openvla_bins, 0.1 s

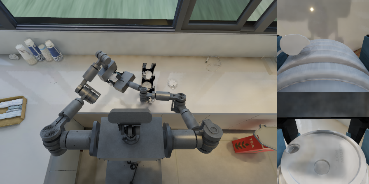R -183 -111 1125, -77 -35 53, 56 -76 32, 77. L -214 -110 1181, 11 45 88, 56 -76 32, 77. Camera 1248, 1 -46 -89

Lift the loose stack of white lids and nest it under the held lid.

128 128 127 128 128 128 255 128 128 128 128 128 128 209
